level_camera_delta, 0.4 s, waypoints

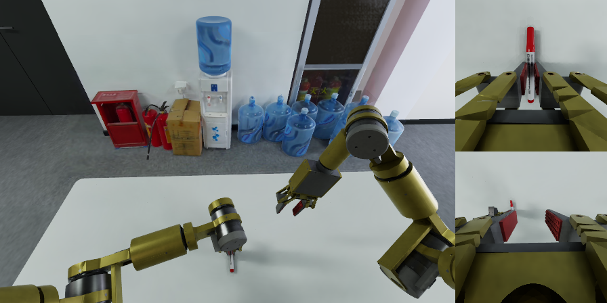R 187 586 367, -26 96 1, 96 26 1, 48. L 15 805 331, 8 99 11, 100 -9 3, 11. Base. Camera 827, 0 68 73, 100 0 0

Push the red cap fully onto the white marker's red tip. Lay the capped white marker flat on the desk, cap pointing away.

R500500500500500500502 L502502500500500500493 B500499500
